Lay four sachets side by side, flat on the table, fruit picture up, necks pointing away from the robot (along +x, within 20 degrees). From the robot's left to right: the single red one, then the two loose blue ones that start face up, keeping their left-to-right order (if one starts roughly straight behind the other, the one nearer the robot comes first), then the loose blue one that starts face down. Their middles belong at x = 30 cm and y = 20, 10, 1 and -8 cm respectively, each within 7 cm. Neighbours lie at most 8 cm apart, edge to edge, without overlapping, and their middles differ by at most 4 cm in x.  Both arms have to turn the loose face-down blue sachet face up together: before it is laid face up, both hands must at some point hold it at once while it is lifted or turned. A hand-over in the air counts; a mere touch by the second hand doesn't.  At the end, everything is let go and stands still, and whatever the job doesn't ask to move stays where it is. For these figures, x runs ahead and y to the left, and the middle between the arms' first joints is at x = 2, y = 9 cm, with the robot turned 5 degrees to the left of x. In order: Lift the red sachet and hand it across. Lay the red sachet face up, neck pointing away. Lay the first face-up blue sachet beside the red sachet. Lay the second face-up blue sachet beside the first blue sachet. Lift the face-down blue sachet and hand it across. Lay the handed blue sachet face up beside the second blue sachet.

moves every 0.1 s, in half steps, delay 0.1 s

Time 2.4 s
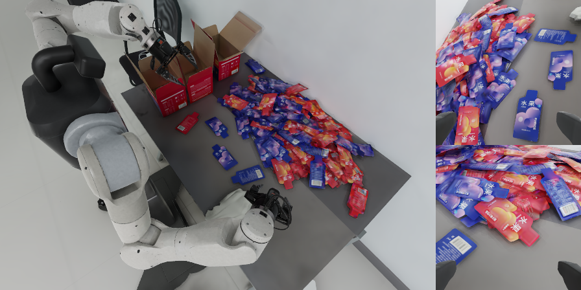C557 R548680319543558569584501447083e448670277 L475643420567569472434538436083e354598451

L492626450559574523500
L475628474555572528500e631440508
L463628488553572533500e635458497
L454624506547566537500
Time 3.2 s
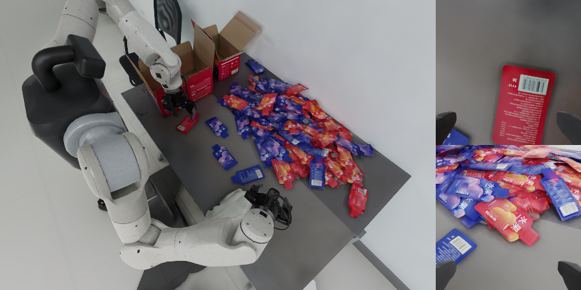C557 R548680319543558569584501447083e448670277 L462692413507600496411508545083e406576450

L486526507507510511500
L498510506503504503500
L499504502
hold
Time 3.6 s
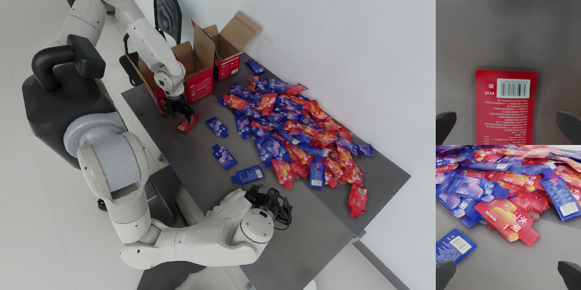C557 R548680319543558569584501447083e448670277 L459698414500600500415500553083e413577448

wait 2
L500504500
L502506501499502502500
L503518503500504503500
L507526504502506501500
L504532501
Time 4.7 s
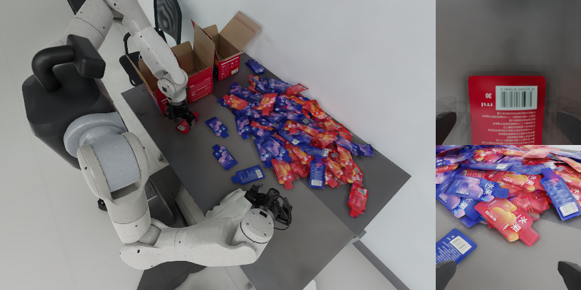C557 R548680319543558569584501447083e448670277 L460707414499600500417500556083e418583448

L503512503
L503504503
L502502504
hold
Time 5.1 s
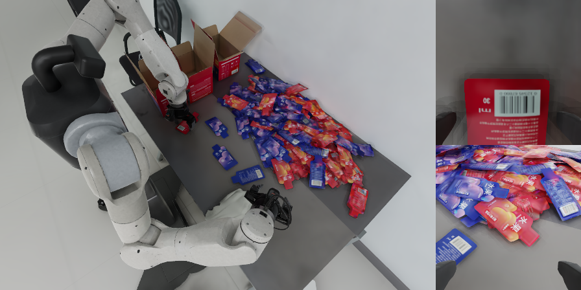C557 R548680319543558569584501447083e448670277 L460709415499600500417500556083e419584448

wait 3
L502502501
L500504500
L500504500
L500504500
L502504501
L500504500
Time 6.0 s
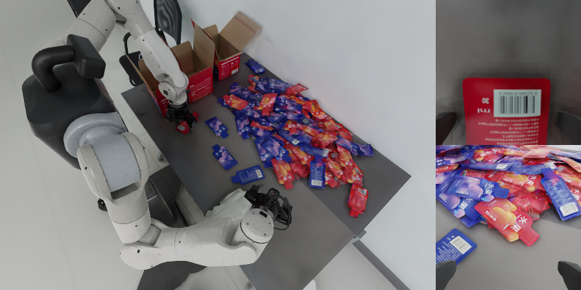C557 R548680319543558569584501447083e448670277 L460710415499600500417500556083e420585448

L500504500
L500504500
L500500500
hold
L500498500
L500496500
hold
L498498499500500500472
L497500497500500500472
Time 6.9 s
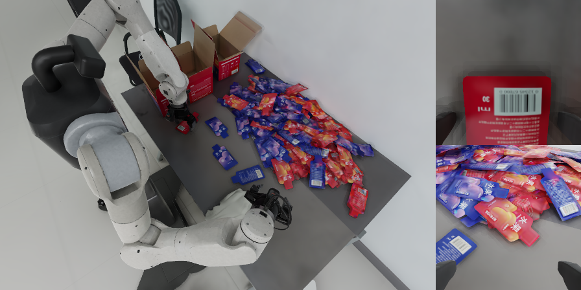C557 R548680319543558569584501447083e448670277 L460710415500600500417500556077e420585448

L498500499500500500484
L498500499500500500492
L500500500500500500492
L500500500500500500492
R500498500498498499500 L500492500500500500460
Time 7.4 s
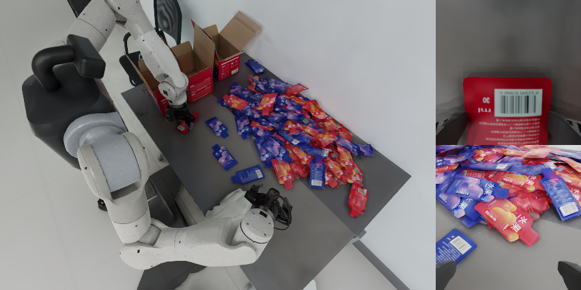C557 R548680319543558569584501447083e448670277 L460710415500600500417500556063e420585448

R499496502 L500484500
R496486507491490490500 L501466498
R495478512483482483500e502470444 L501454498
R492462519470468470500e511454421 L505444497495498496490
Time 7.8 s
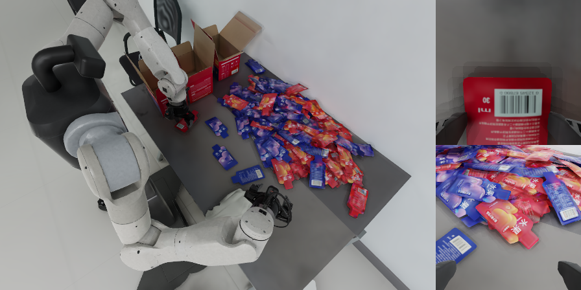C557 R548677320543559569587492452083e449667273 L460704415499600500417499555063e416581448

R484456523460458464500 L506438492491496495490
R480440533453446456500 L518426484479492488490
R482432537449440452500 L529420477468488482490
R482428540447434451500e565406422 L543400470452480476490
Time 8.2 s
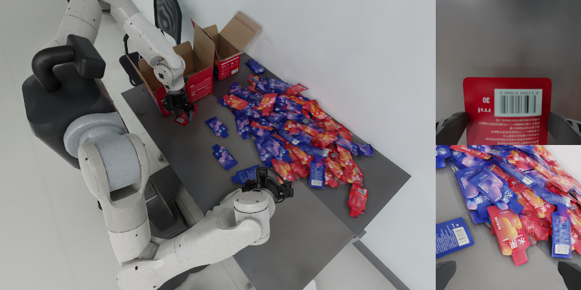C557 R545667325539566564591460487083e455658261 L462691413506599489414510551063e405577450

R481426539447432451500e570390425 L551382464442476473490
R481428536447430454500 L558370468438474472490
R482428537449428455500 L558366468436476473490e416544516
R482424540457430461500 L558366470434478476490e441544511
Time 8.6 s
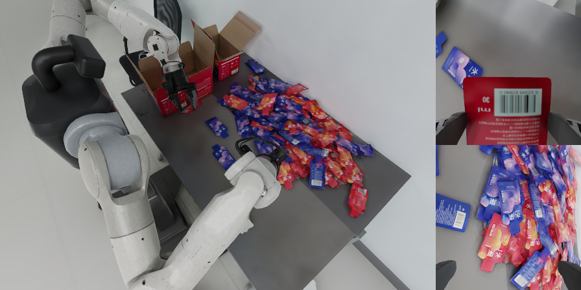C557 R542652333534576555563438547083e469638249 L472667404528583451413543524063e385580455

R477420546462430468500e575380492 L555370468431480479490
R468422557480438483500e565378500 L556370471430482481490
R457424568494444501500 L554368469429484482490
R449434574515458523500 L550378474433488486490
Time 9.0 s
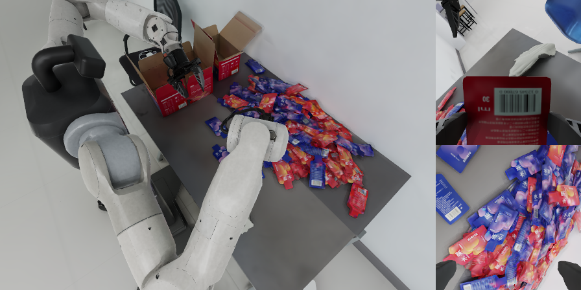C557 R534636344520582553520443580083e484617249 L483638396546544423420558485063e378587457

R445436582530468536500 L547388474436494489490
R445456576539482550500 L537416481452496492490
R444470571541492560500 L527440486467498493490
R448488563541500570500 L516464493480500496490
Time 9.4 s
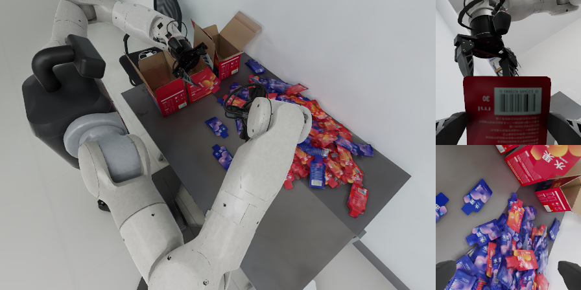C557 R521624361485567573522430568083e490605251 L492617391552506415425552459063e382589458

R447494560538502576500 L510484498491500498490
R450502554534496578500 L504496501
R449506552533492577500
R461510541524492562500
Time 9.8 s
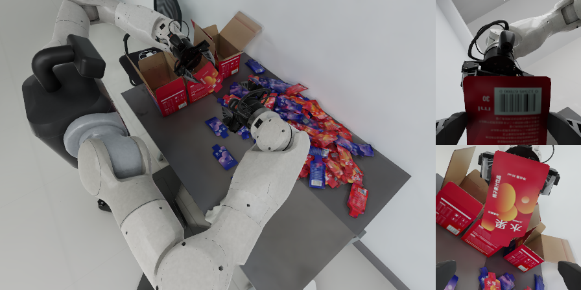C557 R509619375454519587563438547083e493601255 L493614391552500414426550455063e384590458

R468514533517490548500
R482510522510494529500
R492514509501498514500
R499504502
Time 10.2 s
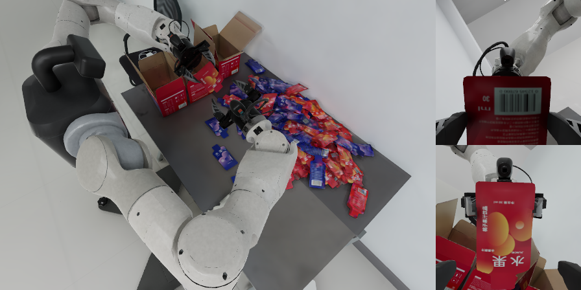C557 R504620380448501586574449545083e498596260 L493614391552500414426550455063e384590458

hold
hold
hold
R498500506500498500500
R495498509498496499500
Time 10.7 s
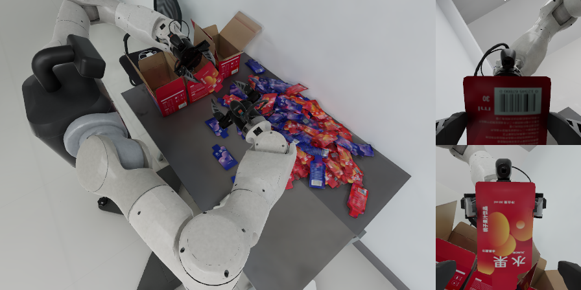C557 R504621380448500585574450545083e499595261 L493614391552500414426550455063e384590458

R486498523496494499500
R479496535496494499500
R474498541496494499500
R471498541496494499500
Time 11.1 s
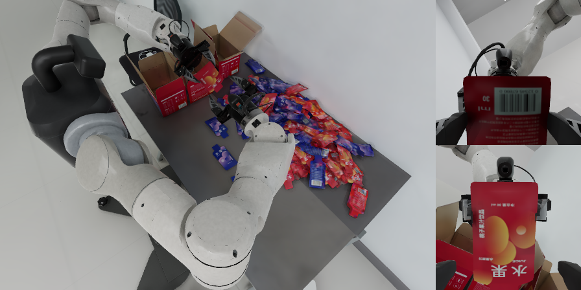C557 R501620385445502584572451549083e501592265 L493614391552500414426550455063e384590458

R471500538
R472502534e513502519
R479504522e508510509
R487500513
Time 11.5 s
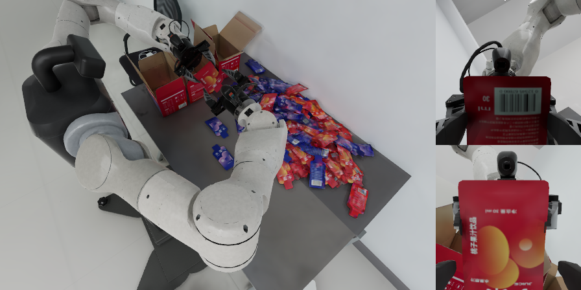C557 R496620393444504583571451551083e504590271 L493614391552500414426550455063e384590458

R492500506
R493500505
R495500503
hold
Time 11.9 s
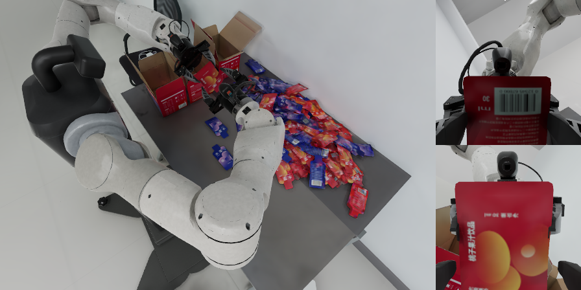C557 R495620394444503583571451551083e505590271 L493614391552500414426550455063e384590458

hold
hold
R497502500500500500472
R500500500500500500472
